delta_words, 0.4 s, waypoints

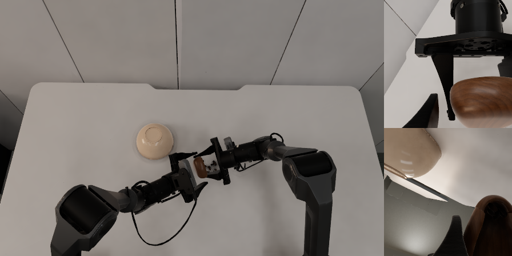R 46 951 310, -89 45 -8, 30 45 -84, 59. L 37 917 287, 75 41 51, 34 43 -84, 93. Camera 1043, 2 91 42, 100 -2 0

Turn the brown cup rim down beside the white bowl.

R right 0 tipaway 0 close 41 L right 3 up 1 away 3 tipaway 1 close 56
